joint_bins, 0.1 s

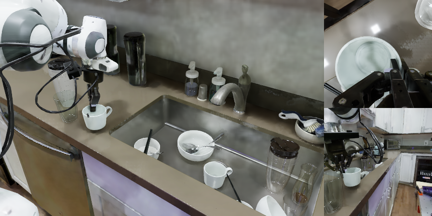R joints 18 14 10 -107 3 112 56, 503 275 70, -19 2 -98, 48 87 -8, 8. Camera -41 -471 623, 68 50 -53, 60 -80 0

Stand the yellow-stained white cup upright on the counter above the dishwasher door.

128 129 128 128 128 128 129 1
